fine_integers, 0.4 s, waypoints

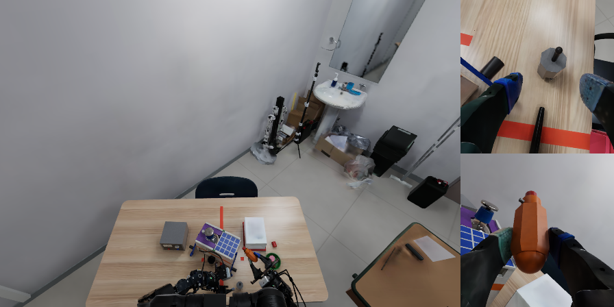R 229 -150 219, 68 65 32, 40 -71 58, 30. L 162 -51 78, 4 -82 -58, -99 -13 11, 55. Camera -86 -20 1222, 70 -3 -71, -3 -100 2
22938,-14959,21931,-13479,-11614,-24852,2974,16219,-5112,7766,17809,-14770,8100,5494

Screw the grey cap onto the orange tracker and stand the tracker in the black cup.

22962,-15046,21887,-13514,-11625,-24858,0,15574,-6530,5436,17496,-17746,7325,5586
